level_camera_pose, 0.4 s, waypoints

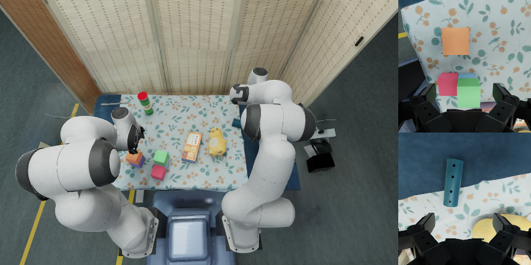R 300 1077 703, 1 100 -1, -17 -1 -98, 85. L -313 1063 465, 0 100 0, 27 0 96, 85. Camera 1340, 1 89 45, 100 -1 0
R575769426501600499483499402085 L422766366500600500527500596085

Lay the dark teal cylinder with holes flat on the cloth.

R586813434500600499471499404085 L421766366500600500527500596085
